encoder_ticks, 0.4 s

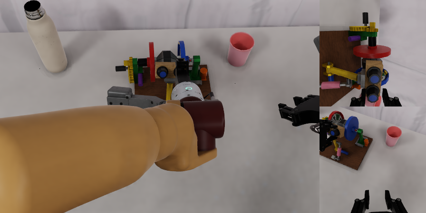R joints 53 67 -48 -112 93 54 -23, 500 -234 200, 62 26 -74, 39 -92 0, 29. L joints -113 -10 147 -73 88 -34 -20, 631 -32 145, 81 -3 -58, 58 -2 81, 31. Camera 172 42 774, 51 -3 -86, -6 -100 0
2647,2805,1497,774,3103,2660,1791,29,759,1934,3722,1222,3051,1658,1819,31

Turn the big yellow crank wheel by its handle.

2647,2805,1497,774,3103,2660,1791,29,750,1938,3718,1204,3044,1655,1813,33
